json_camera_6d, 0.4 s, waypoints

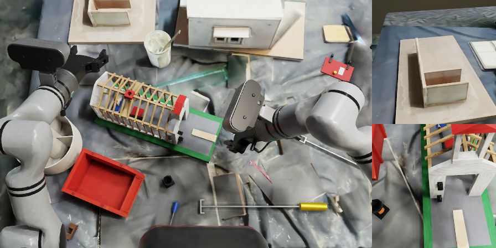R 108 29 794, -35 16 92, 38 -88 30, 29. L -227 -164 788, 12 -58 81, 99 14 -4, 64. Camera 853, -1 -32 -95
{"right": {"position": [0.108, 0.029, 0.794], "rotation": [-0.855, -0.455, -0.248, 0.379, -0.876, 0.299], "gripper": 0.029}, "left": {"position": [-0.227, -0.164, 0.788], "rotation": [0.090, -0.802, -0.591, 0.989, 0.142, -0.043], "gripper": 0.064}}

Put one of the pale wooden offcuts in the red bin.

{"right": {"position": [0.055, 0.024, 0.843], "rotation": [-0.873, -0.419, -0.250, 0.341, -0.890, 0.303], "gripper": 0.029}, "left": {"position": [-0.227, -0.164, 0.788], "rotation": [0.090, -0.802, -0.591, 0.989, 0.142, -0.043], "gripper": 0.064}}
